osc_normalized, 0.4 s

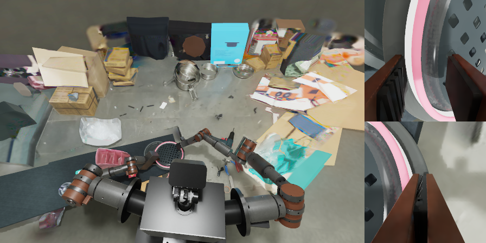R 520 58 191, 24 41 -88, 59 -78 -20, 0. L 363 230 200, 37 -44 -82, 54 -62 57, 28. Camera -193 10 1540, 57 4 -82, 9 -100 2

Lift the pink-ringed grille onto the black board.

[-0.001, 0.001, -0.020, 0.000, 0.000, 0.000, 1.00, -0.003, 0.000, -0.022, 0.000, 0.000, 0.000, 0.25]
